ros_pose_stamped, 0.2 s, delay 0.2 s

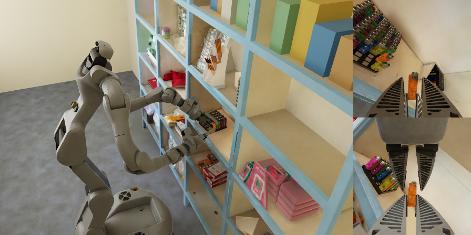R 596 -96 97, 91 41 -2, 28 -58 76, 22. L 622 -62 116, 72 -41 -57, 28 -58 77, 45. Base. Camera -183 -1477 1269, 30 77 -56, 93 -37 0
right_pose: {position: {x: 0.5960, y: -0.0955, z: 0.0973}, orientation: {x: 0.572, y: 0.431, z: 0.681, w: 0.155}}
right_gripper: {position: 0.0218}
left_pose: {position: {x: 0.6217, y: -0.0620, z: 0.1161}, orientation: {x: 0.834, y: 0.296, z: 0.303, w: 0.353}}
left_gripper: {position: 0.0446}
base: {forward: 0.0000, left: 0.0000, turn_left: 0.000}

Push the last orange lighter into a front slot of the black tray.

right_pose: {position: {x: 0.5958, y: -0.0940, z: 0.0987}, orientation: {x: 0.572, y: 0.431, z: 0.680, w: 0.156}}
right_gripper: {position: 0.0115}
left_pose: {position: {x: 0.6217, y: -0.0620, z: 0.1161}, orientation: {x: 0.834, y: 0.296, z: 0.304, w: 0.353}}
left_gripper: {position: 0.0459}
